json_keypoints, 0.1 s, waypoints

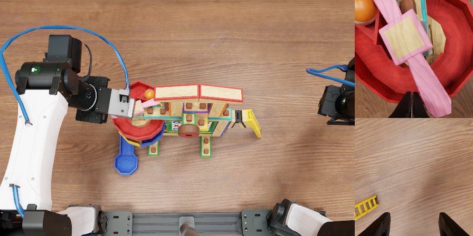R 275 -350 226, 30 -10 -95, -29 -96 1, 44. L 279 183 222, 14 -38 -92, -97 16 -21, 3. Camera 26 42 910, 31 -2 -95, -1 -100 2
{"right": {"points": [239.2, -338.2, 339.9, 284.9, -319.1, 225.9, 266.1, -380.6, 226.2]}, "left": {"points": [262.3, 228.7, 331.6, 267.5, 185.0, 219.4, 289.5, 181.4, 224.1]}}

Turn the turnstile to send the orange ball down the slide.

{"right": {"points": [238.9, -338.4, 339.9, 284.8, -318.8, 226.1, 265.9, -380.5, 226.1]}, "left": {"points": [242.4, 222.5, 331.4, 246.7, 178.7, 219.3, 268.1, 175.2, 223.6]}}
